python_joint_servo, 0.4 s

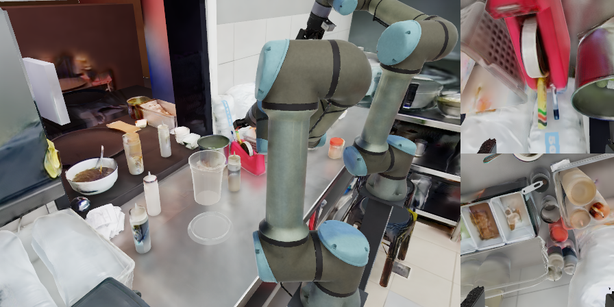R joints 52 -97 82 -96 -83 -18, 506 -493 487, 36 -11 -93, 30 95 0, 87. L joints 38 -77 122 -189 -80 -15, 541 -86 239, 63 -51 -58, 56 82 -11, 79. Camera -100 873 732, 53 -70 -48, -80 -61 0
right.servo_j([0.915, -1.697, 1.437, -1.680, -1.450, -0.316])
right.gripper.move(0.087)
left.servo_j([0.666, -1.342, 2.123, -3.303, -1.398, -0.258])
left.gripper.move(0.079)

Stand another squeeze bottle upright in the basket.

right.gripper.move(0.088)
left.servo_j([0.844, -1.548, 2.195, -3.004, -1.464, -0.300])
left.gripper.move(0.080)
